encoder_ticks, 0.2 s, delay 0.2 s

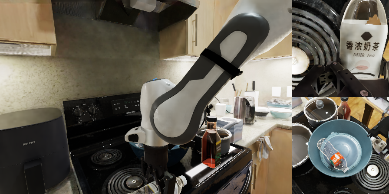R joints 20 14 6 -129 3 144 -63, 483 244 37, -2 4 -100, -100 4 2, 59. Camera 179 481 392, 81 -57 -14, -58 -81 -4
2275,2202,2116,576,2079,3681,1334,59

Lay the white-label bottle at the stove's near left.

2279,2201,2107,569,2054,3695,1345,80
